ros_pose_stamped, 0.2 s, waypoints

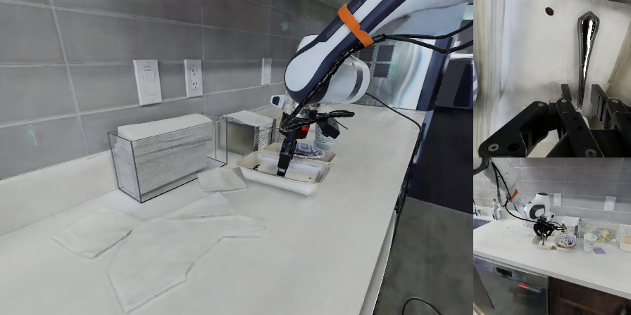R 634 -10 29, 13 9 -99, -55 84 1, 28. Camera 231 483 329, 72 -59 -38, -63 -78 1
pose: {position: {x: 0.6345, y: -0.0100, z: 0.0295}, orientation: {x: -0.285, y: 0.955, z: 0.026, w: 0.078}}
gripper: {position: 0.0275}

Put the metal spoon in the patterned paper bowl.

pose: {position: {x: 0.6363, y: -0.0041, z: 0.0251}, orientation: {x: -0.286, y: 0.954, z: 0.027, w: 0.081}}
gripper: {position: 0.0283}
